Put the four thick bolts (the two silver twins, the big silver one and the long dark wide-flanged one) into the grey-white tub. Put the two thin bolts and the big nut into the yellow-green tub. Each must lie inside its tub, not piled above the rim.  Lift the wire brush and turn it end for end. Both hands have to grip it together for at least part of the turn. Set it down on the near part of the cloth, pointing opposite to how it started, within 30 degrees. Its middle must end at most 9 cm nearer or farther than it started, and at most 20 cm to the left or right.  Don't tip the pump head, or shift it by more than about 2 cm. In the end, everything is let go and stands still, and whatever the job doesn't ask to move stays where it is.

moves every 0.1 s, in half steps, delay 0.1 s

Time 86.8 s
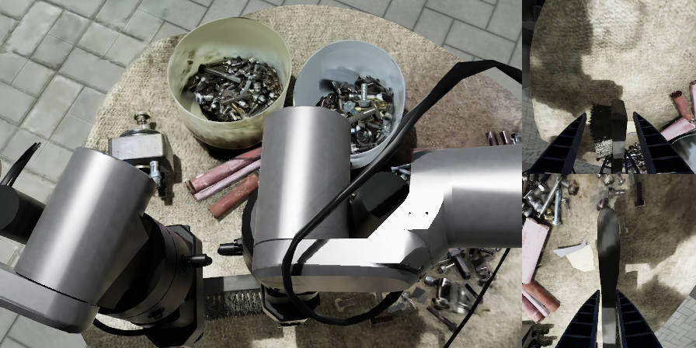C569 R506673283500600499509499400020e568579271 L484674277521598502490500600060e407589292

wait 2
L496476499
L489450498
R490504502500486500490 L474442512502504502500
R483508506500474500490 L458448522
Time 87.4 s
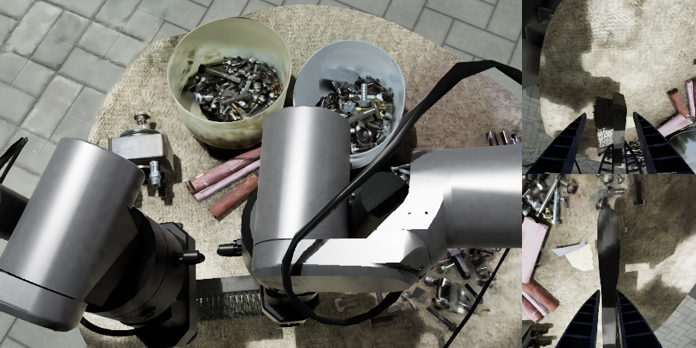C569 R505674283500600499511499401020e567579271 L482668276520598501491501600060e405585290

R485506505500478500490 L462460523502502502500e455478465
R485506505500480500490 L457474526501504504500
R482508504500476500490 L445482529501504504500
R484508504500478500490 L441484532501502504500
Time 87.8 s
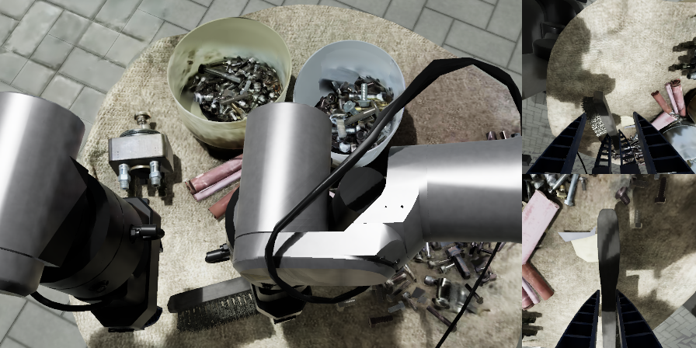C569 R502675284500600499529499404020e564581272 L472661281518598501495500600060e396580282

R485506505500476500490 L441484532501504504500
R481508506502472500490 L440484534501504504500
R483506506502478500490 L453488527499502504500
R483508506500476500490 L452488525499502504500
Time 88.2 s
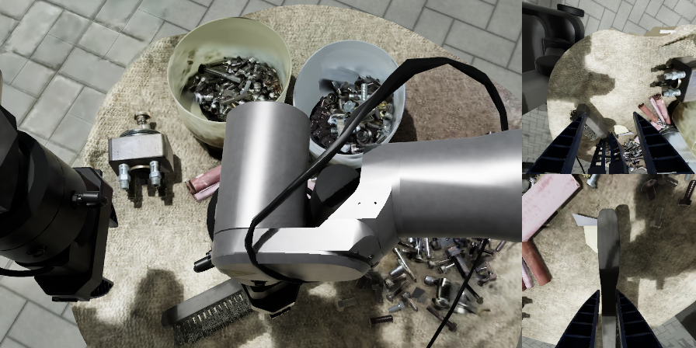C569 R498676284500600499546499411020e560582273 L460658287515599501499499600060e387576273

R479510509500468500490 L443486529501504504500
R475512506500466500490e468504505 L441484532501502506500
R477512505500466498490e468504505 L448486526501502504500
R489506507502480498490 L473492516
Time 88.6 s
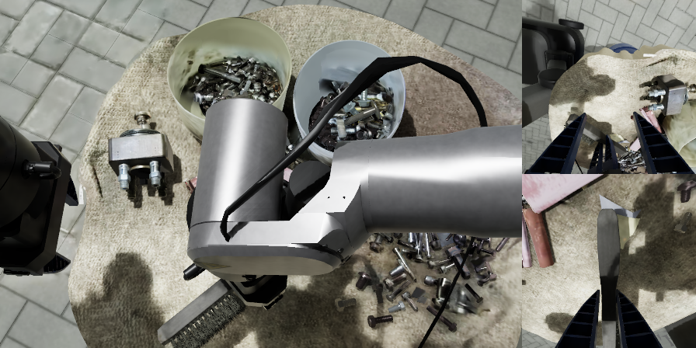C569 R493679285500600499566499425020e556584274 L449655292511599500502499600060e383574267

R491508506500482500490 L476494513500500502500
R489512507500474500490 L474494514498504502500
R490512502500482500490 L480494511
R496516501 L487496507
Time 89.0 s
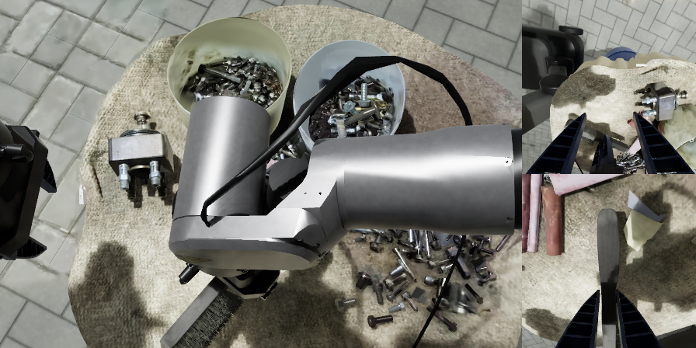C569 R491680286500600499577499437020e552586275 L444654295510599500504499600060e382573264

R498520502 L487498505500500502500
R498520502 L489498505
R497516503 L491498504
R498512500 L495498503
